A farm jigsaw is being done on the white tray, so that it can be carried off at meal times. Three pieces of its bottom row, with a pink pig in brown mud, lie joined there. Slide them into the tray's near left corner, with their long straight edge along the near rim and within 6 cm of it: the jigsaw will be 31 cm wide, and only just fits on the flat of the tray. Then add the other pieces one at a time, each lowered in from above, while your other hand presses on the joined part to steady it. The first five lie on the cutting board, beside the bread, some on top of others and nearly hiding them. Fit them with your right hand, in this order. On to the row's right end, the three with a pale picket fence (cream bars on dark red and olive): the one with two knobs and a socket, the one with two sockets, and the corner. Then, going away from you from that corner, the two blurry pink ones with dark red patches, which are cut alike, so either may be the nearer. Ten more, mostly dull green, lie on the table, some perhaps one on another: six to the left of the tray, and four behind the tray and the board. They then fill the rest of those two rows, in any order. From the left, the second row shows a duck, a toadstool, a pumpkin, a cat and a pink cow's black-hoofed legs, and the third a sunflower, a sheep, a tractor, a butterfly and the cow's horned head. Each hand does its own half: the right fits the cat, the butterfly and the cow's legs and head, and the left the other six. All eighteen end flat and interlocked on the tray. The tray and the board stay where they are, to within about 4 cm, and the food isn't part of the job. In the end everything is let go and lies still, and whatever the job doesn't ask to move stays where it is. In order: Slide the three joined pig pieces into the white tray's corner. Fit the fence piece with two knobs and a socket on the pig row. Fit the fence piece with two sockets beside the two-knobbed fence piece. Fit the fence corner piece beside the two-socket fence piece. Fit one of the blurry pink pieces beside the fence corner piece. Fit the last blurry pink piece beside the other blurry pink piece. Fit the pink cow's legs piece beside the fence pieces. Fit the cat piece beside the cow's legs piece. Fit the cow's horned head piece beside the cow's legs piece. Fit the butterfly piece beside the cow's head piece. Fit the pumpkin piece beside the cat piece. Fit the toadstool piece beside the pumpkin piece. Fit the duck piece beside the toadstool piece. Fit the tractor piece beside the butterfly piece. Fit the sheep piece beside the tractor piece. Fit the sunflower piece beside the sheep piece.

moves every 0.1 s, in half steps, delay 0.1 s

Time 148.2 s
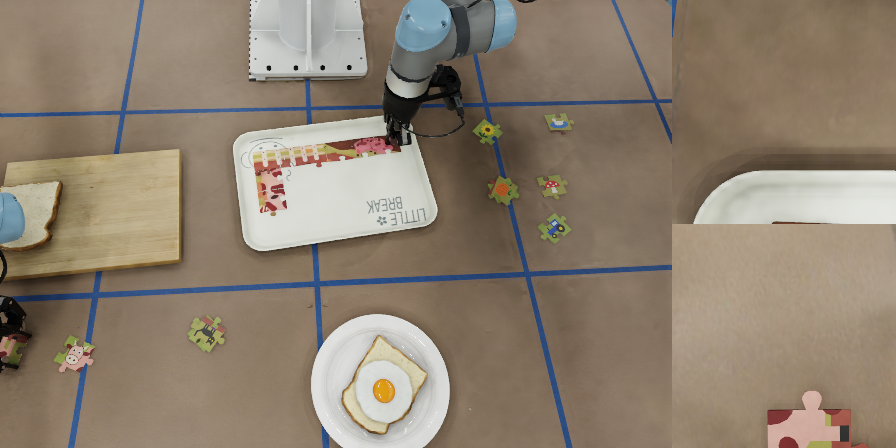C565 R381707282500600500517500599046 L542706392500600500520500402000

R495498502500500500493 L504502500
R495500502500500500493 L504502500
R495500502500500500494 L504502500
L504502500
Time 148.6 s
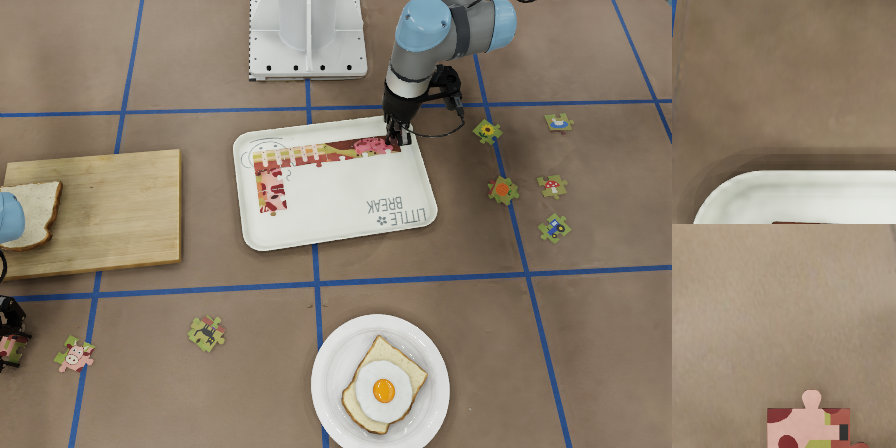C565 R381707282500600500517500599044 L542706392500600500520500402000

L504502500
L504502500
L504502500
L504502500
L504502500
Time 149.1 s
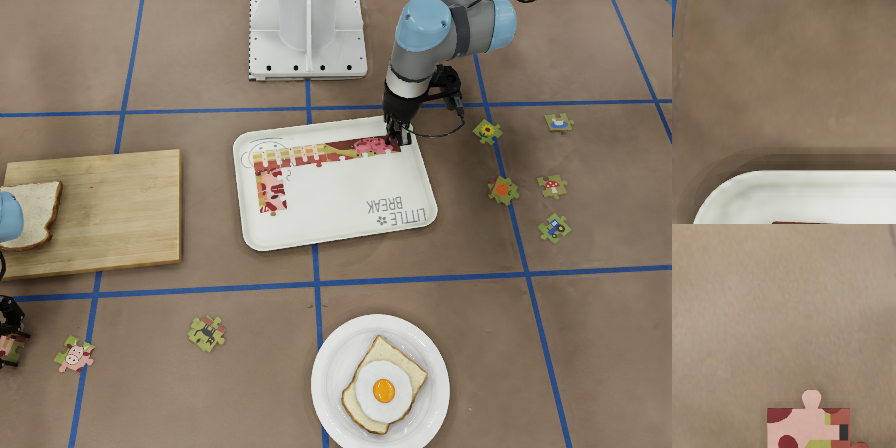C565 R380707283500600500517500599044 L542706392500600500520500402000

L504502500
R503490499 L504502500
R503480499 L504502500
R503454499 L504502500
R503432499 L504502500
R500416500 L504502500
R500406500 L504502500
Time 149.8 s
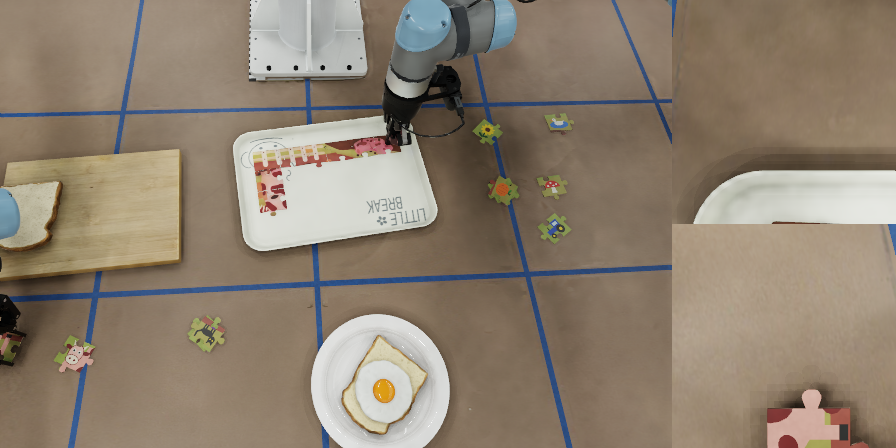C565 R380702282500600500517500599044 L542706392500600500520500402000

R500400500 L504502500
R500398500 L504502500
R502396501 L504502500
R501396503 L504502500
